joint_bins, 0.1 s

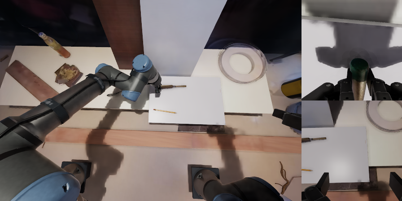R joints -73 -55 -111 -78 83 15, 372 -464 416, 46 0 -89, -2 -100 -1, 87. L joints -117 -130 -82 -48 75 -124, 576 -119 44, 2 -31 -95, 100 9 0, 23. Camera 327 -76 724, 22 2 -98, 3 -100 -2

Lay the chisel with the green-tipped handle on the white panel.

128 128 128 128 128 128 254 128 128 129 127 128 130 146
